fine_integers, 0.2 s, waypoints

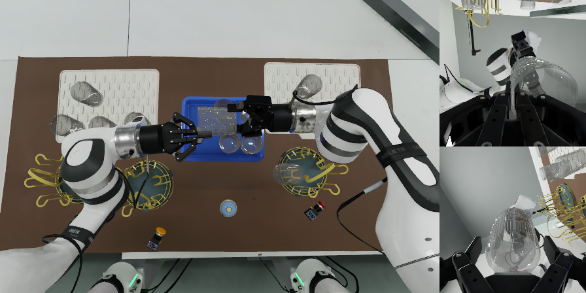R 584 -29 315, -1 100 0, -38 -1 -92, 87. L 542 22 319, 9 -100 -1, 100 9 -4, 7. Camera 449 -1 856, 12 -2 -99, -1 -100 2
58421,-2874,31467,-15531,2976,3177,8735,54188,2177,31894,11302,12810,-11725,706

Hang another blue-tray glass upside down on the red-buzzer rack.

58352,-2774,31729,-15498,2966,3158,8760,54180,2173,31901,11303,12806,-11728,18
